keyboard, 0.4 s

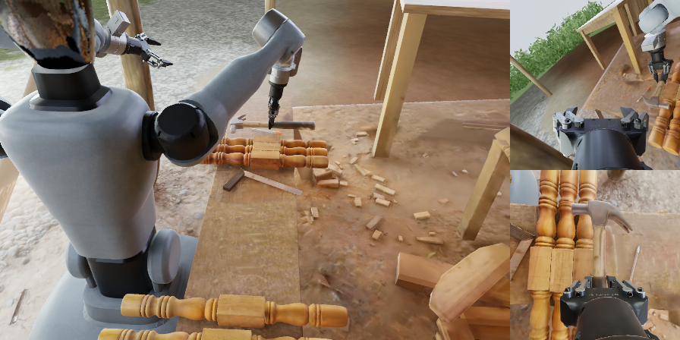R 58 683 1231, -13 99 4, 3 -4 100, 30. L -307 403 1224, 54 43 73, 51 52 -68, 90. Camera 781, 0 59 81, 100 0 0

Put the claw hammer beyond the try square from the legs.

R> d4 r4 s49 q1 j1 x30
